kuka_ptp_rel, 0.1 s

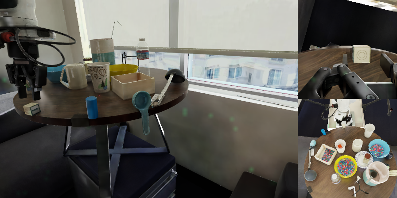R joints 16 -48 -14 -159 -13 103 -1, 261 -11 55, -16 -4 -99, -23 97 0, 57. Camera 55 -603 234, 76 54 -36, 57 -82 -3

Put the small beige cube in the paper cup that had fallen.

PTP_REL {A1 -0.02, A2 0.06, A3 -0.15, A4 -0.41, A5 -0.15, A6 0.47, A7 0.02}
GRIP(57.4)
